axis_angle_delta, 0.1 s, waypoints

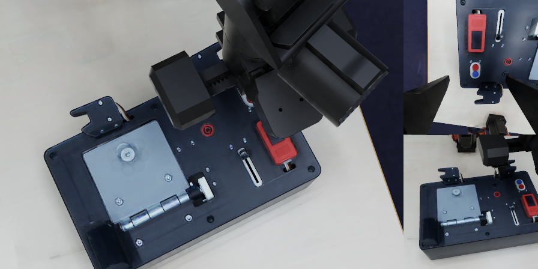R 226 128 118, 2 0 -100, 18 -98 0, 86. Camera 405 27 764, -21 6 -98, 28 96 0

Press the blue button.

position: -0.3 0.1 -0.4; rotation: -0.32 0.76 0.56 0.9; gripper: 4.6
